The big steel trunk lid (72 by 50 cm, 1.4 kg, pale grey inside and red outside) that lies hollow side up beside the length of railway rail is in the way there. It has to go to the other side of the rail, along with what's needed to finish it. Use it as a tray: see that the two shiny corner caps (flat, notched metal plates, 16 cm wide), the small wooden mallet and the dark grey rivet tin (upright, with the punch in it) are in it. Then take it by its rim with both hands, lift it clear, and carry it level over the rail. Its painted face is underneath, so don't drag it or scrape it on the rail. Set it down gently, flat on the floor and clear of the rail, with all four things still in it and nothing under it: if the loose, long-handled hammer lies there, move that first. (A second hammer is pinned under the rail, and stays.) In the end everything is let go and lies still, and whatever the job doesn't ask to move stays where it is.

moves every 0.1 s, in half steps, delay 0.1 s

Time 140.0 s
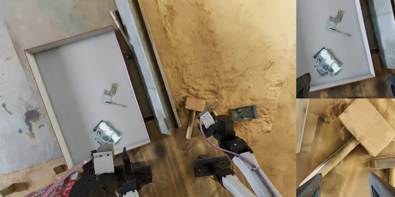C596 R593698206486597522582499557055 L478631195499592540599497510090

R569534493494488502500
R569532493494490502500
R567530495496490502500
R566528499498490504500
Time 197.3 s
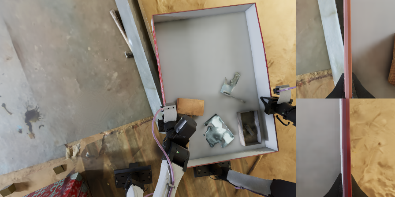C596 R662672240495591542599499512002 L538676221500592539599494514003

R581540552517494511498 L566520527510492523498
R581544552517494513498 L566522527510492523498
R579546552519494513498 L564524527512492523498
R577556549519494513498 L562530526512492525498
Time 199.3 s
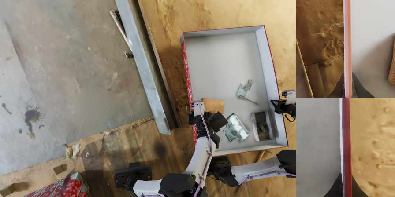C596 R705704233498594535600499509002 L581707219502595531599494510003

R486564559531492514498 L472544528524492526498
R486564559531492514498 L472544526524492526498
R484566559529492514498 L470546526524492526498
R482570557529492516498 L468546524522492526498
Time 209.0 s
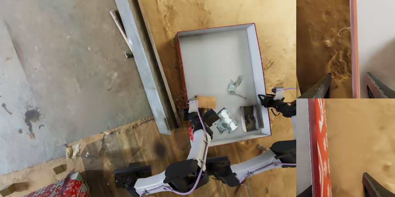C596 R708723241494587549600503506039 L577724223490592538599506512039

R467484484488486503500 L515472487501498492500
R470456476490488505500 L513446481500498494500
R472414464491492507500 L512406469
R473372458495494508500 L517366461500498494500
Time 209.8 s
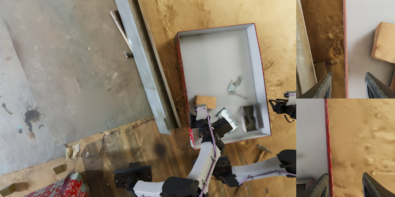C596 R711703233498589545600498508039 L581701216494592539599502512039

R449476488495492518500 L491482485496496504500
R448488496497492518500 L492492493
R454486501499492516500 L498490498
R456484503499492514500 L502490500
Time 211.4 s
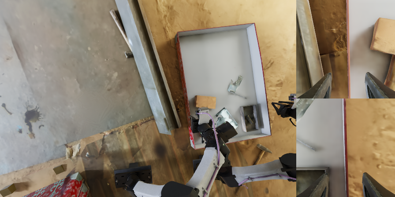C596 R705697231490589544599505512039 L580697213492592537599504513039

hold
hold
hold
R500504498
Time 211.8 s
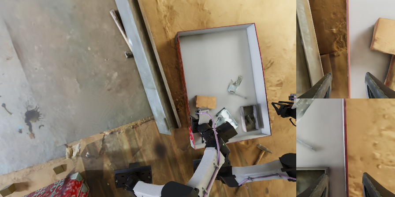C596 R705697231490589544599505512039 L580697213492592537599504513039

hold
hold
hold
hold
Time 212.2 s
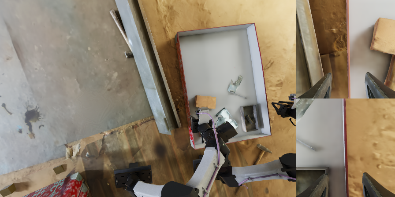C596 R705697231490589544599505512039 L580697213492592537599504513039

done
